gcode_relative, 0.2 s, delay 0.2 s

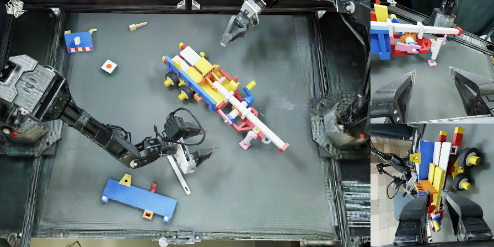R 222 -106 132, -58 73 -35, 34 -16 -92, 19. L -65 -64 81, 30 -92 -24, -89 -36 27, 59. Camera -362 5 993, 35 0 -93, 1 -100 0

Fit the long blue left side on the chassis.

T1 G91 G1 X0.0 Y0.0 Z0.0 A0.0 B0.0 C0.0 S18.9
T2 G91 G1 X-22.0 Y-1.7 Z7.0 A1.6 B2.3 C-4.3 S59.8
